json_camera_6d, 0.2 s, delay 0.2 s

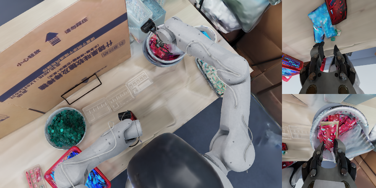R 106 -276 1175, -10 -1 99, 69 -72 7, 29. L -46 227 1228, 0 25 97, 97 -25 6, 28. Camera 1306, 0 -25 -97
{"right": {"position": [0.106, -0.276, 1.175], "rotation": [-0.719, -0.690, -0.082, 0.687, -0.724, 0.065], "gripper": 0.029}, "left": {"position": [-0.046, 0.227, 1.228], "rotation": [-0.262, -0.934, 0.244, 0.965, -0.254, 0.063], "gripper": 0.028}}

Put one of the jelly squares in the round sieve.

{"right": {"position": [0.109, -0.268, 1.195], "rotation": [-0.723, -0.687, -0.068, 0.684, -0.726, 0.067], "gripper": 0.000}, "left": {"position": [-0.038, 0.225, 1.242], "rotation": [-0.260, -0.934, 0.245, 0.966, -0.252, 0.062], "gripper": 0.029}}
